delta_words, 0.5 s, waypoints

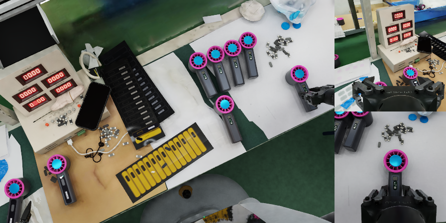R 452 976 307, -16 91 39, 93 0 37, 34. L -405 839 -30, 2 60 80, 100 -2 -2, 102. Camera 1010, 0 97 24, 100 0 0

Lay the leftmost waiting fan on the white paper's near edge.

R near 1 tipaway 0 open 11
